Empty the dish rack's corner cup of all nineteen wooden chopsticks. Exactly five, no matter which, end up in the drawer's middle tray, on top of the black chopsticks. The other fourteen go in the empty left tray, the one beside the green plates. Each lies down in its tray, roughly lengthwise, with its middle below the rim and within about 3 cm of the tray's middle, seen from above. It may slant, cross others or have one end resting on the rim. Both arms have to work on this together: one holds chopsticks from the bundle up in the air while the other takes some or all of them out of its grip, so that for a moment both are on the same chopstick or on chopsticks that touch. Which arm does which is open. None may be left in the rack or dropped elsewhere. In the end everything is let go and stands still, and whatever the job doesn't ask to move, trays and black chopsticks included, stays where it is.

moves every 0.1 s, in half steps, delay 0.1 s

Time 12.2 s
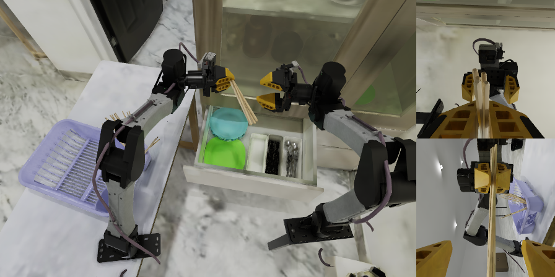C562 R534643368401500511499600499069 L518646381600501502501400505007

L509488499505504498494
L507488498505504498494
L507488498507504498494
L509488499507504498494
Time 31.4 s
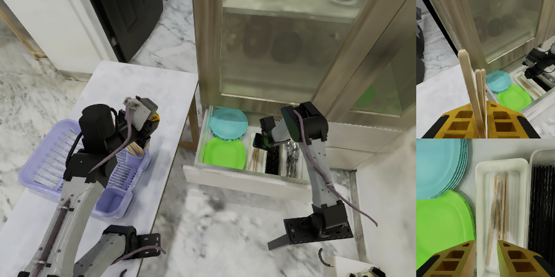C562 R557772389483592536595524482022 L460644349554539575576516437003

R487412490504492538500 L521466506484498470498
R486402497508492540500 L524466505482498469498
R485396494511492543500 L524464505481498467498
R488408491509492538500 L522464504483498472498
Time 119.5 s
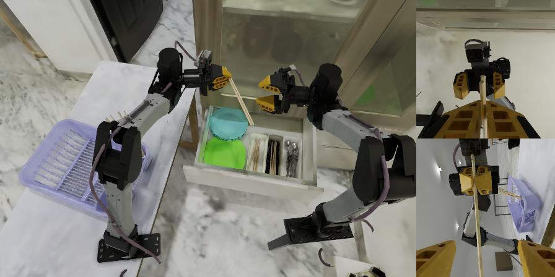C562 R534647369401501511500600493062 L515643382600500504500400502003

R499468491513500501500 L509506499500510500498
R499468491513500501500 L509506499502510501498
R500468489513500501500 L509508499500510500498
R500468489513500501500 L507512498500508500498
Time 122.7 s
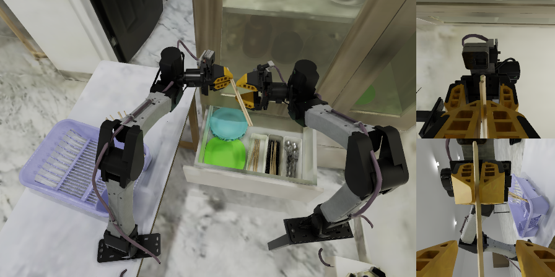C562 R517646371400501507501600496057 L517644381600500500500400503003

R485482505
R481482504
R480482503
R486484503
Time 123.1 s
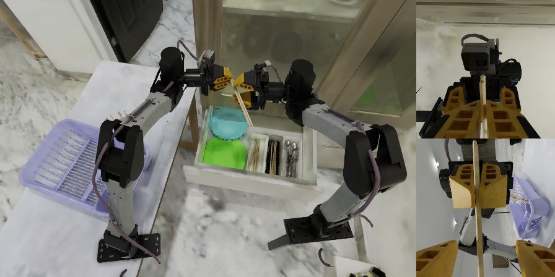C562 R515646371400501507501600496057 L517644381600500500500400503003

R492484503
R497484503
R497484503
R497484503
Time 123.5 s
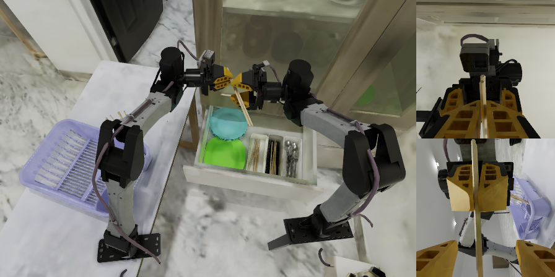C562 R514645371400501508501600497057 L517644381600500500500400503003

R497486501
R498490499
R498490499
R498490499
R498490499
R498490499
R500490500
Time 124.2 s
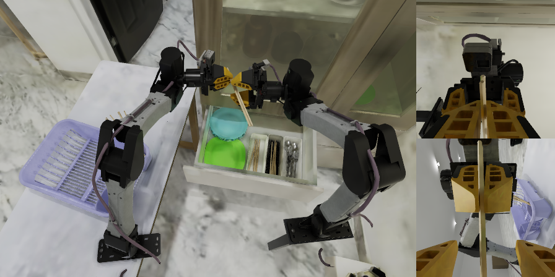C562 R514645371400501508500600497057 L517644381600500500500400503003

R500492500
R500496500
hold
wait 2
R500498500500500500471
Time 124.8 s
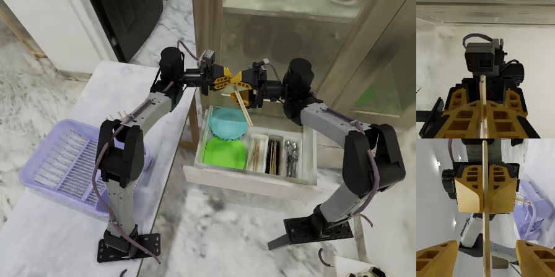C562 R514644372400500508500600498057 L517644381600500500500400503003

R500498500500500500471
R500498500500500500460
R500498500500500500472
R500498500500500500492
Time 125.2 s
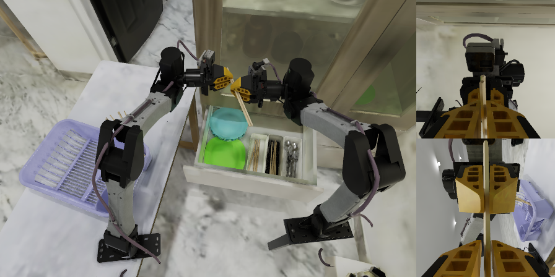C562 R514644372400500508500600498003 L517644381600500500500400503003

hold
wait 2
L501502498500500500531
L501502498500500500531
L500502500500500500519
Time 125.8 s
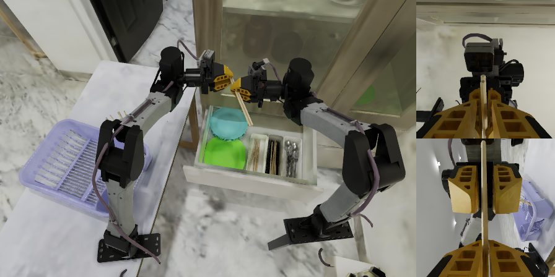C562 R514644372400500508500600498003 L517644381600500500500400503032

hold
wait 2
R526506499 L470502499500500500508
R552514499501502498498 L440502500499500502508
R574520497 L417506498
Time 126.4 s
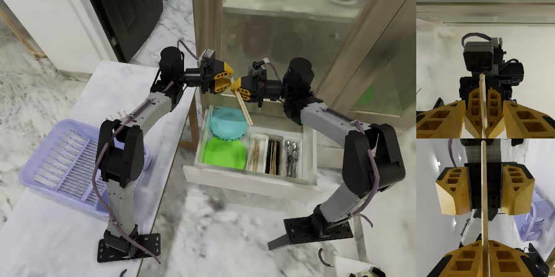C562 R515644372400500509500600498003 L516644381600500498500400502040

R567522494 L422500497
R555544491501504498498 L433484480506496507505
R548564493501506496498 L442468462514494514505
R553580501500510494498 L441456453528492517500
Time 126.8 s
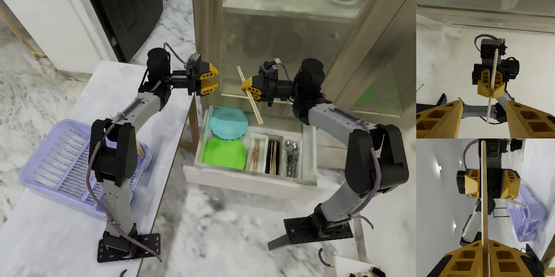C562 R524648374401501513500600498003 L505650382600506502506401514045

R557586509502514494498 L442444456544490519500
R555594513502514494498 L438446465551486522500
R553606514497514492498 L444448474553484523500
R554612515495514492498 L447444477555486524507
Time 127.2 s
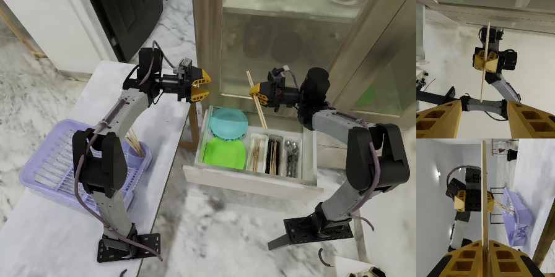C562 R532658377402503520502600499003 L497648375598519507518402508045

R554608515498514493498 L447442475550484526507
R554606515500516494498 L446444475546484526500
R551608511497516492498 L446448475543484527500
R548610508495514492498 L444452474540484529500
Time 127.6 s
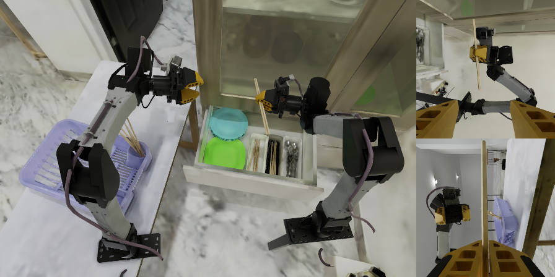C562 R539671380404505527505600499003 L490644371594531516532405496052

R548608510497514490498 L444454474539484528500
R547608507499514491498 L444456474536484529507
R545608505499514491498 L443460471532482529507
R544610502497514490498 L443466469530482529500
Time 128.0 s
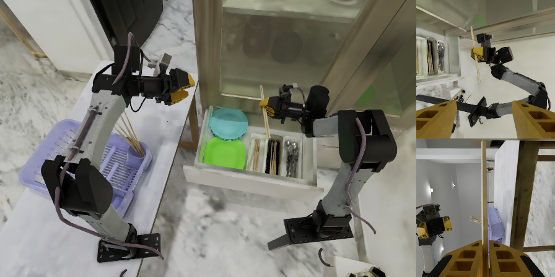C562 R545685384406509534509600499003 L483640367587541527545412486058

R542612501495512490498 L441472469527482530505
R540610501497512490498 L439480463523482530505
R539606500500512489498 L436490465517482533500
R537604499500510489498 L435498464517482534500
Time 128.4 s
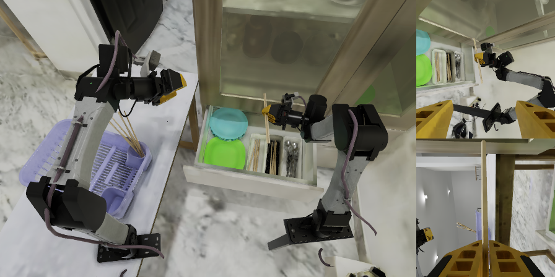C562 R550700387409513539513599497003 L476635363578549539558421481063

R534604500498510489498 L433500463517484534500
R533600502501510487498 L433498461517484534500
R535594509504510489498 L432500459514484536509
R536590512507510488498 L431504456512484535509
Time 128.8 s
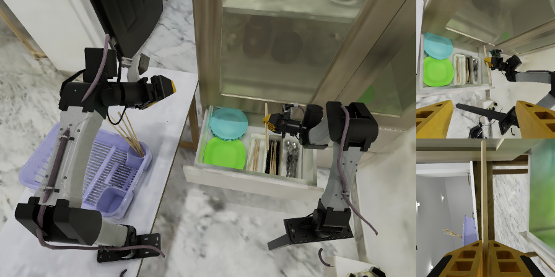C562 R553716387412519543518598493003 L468634358567557548572433480067

R537592510504510489498 L429508457512484537500
R536594507502508488498 L427510457510484536506
R534594507502508488498 L427512455507484537506
R534592507503508486498 L426516454504486538500
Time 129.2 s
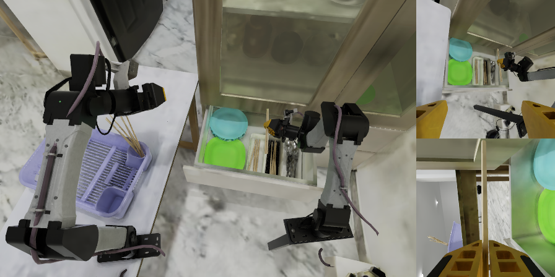C562 R557730390415523547523597493003 L458634353553565555583447483077

R535594505502508488498 L426516452504486538506
R535594505502508488498 L424518453504486538506
R535596503502510488498 L424518451502486539500
R527566497502506490498 L420520447501486541506
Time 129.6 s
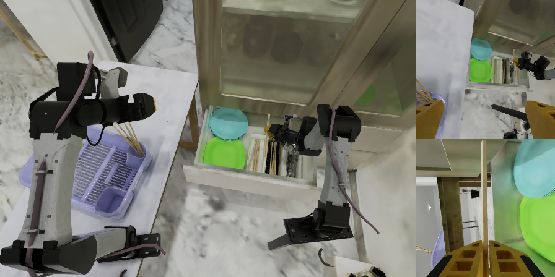C562 R560745392418528550528596492003 L449635346537572559592463487082

R520536493502504494498 L421522448501486541506
R516514493 L427522450501486537500
R514512492 L446516462500490528500
R513512488 L454516465498492523506
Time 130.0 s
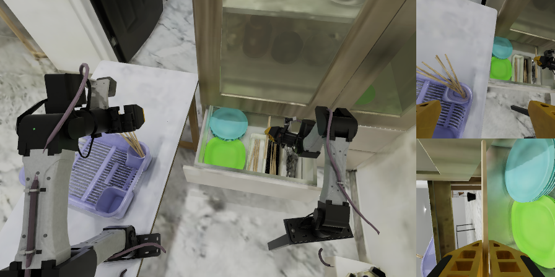C562 R561748393419529551530595492003 L439636341521575562597479492088

R513514488 L457518466496492522506
R511514487 L460520465496492520500
R511514487 L464516467497492518500
R511514487 L467514468496492516500
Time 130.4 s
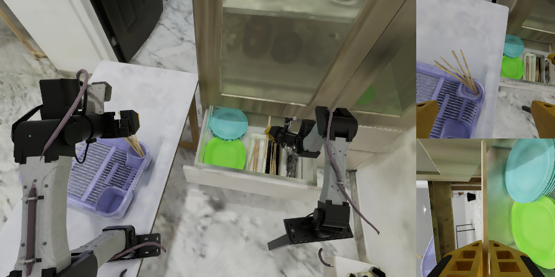C562 R561748393419529551530595492003 L435637339514577563599487494093

R512514485 L468514471497494514500
R512514485 L470516471497494514500
R510512487 L473516470498494512500
R507510488 L475514471496494511500
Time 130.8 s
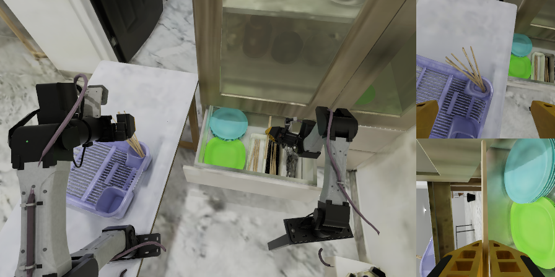C562 R562748393420529552530595492003 L432637337509577563600492496093

R505510487 L480512475496494509500
R504508489 L485512479495496507500
R502506488 L486512480496496505500
R502506488 L488512480
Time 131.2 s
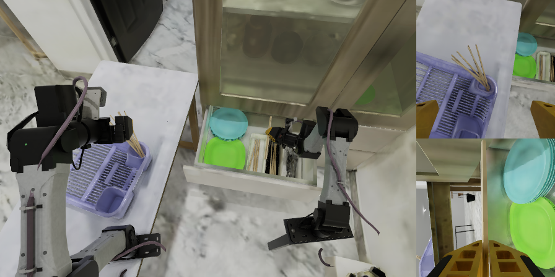C562 R563749393420530552530595492003 L431637336506577563600495497093

R502506488 L490512481
R502506488 L490512481
R502506488 L490512481
R502506490 L491512479
R500504489 L491512479
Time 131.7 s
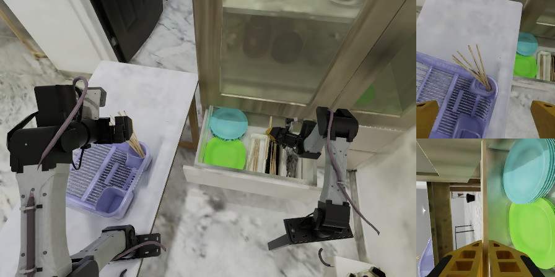C562 R563749393420530553530595493003 L431638336506577563600495497093

R497502490 L491512479
R497502490 L491512479
R497502490 L490512481
R497502490 L492508486
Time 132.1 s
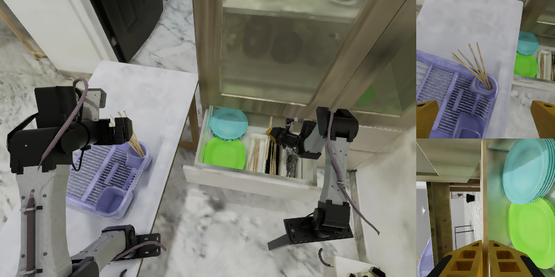C562 R563749393420530552531595493003 L430638335505578562600496497093

R499502491 L495504492
R498502493 L496506494
R500502496 L496506494
L496506494
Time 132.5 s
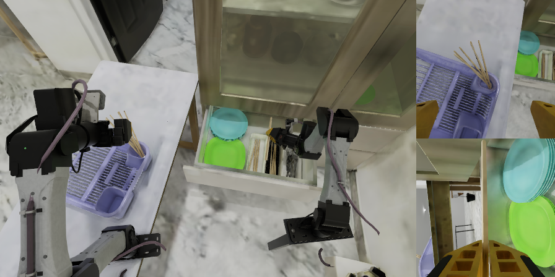C562 R563749391420530552530595492003 L430638334504578562600496498093

L498506495
L498506495
L498504495
L498506495
L498504495
L498504495
L498504495
L498504495
R496530500498500495498 L488512515505502491489
R493560502497500490498 L477520536513504484490
R489582506498500489498 L477522553519508478495
